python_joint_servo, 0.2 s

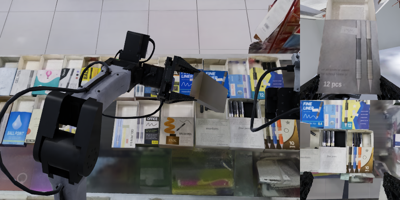R joints -6 77 72 -59 -2 -5, 316 -258 206, 44 -1 -90, -2 -100 0, 94. L joints -16 120 83 -16 79 -111, 385 -49 176, -16 -97 -16, 94 -20 29, 67. Camera -16 19 846, 47 6 -88, 3 -100 -5
right.servo_j([-0.111, 1.343, 1.254, -1.025, -0.036, -0.088])
right.gripper.move(0.094)
left.servo_j([-0.275, 2.090, 1.444, -0.277, 1.370, -1.930])
left.gripper.move(0.067)

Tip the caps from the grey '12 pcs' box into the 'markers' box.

left.servo_j([-0.273, 2.099, 1.443, -0.295, 1.383, -1.922])
left.gripper.move(0.061)
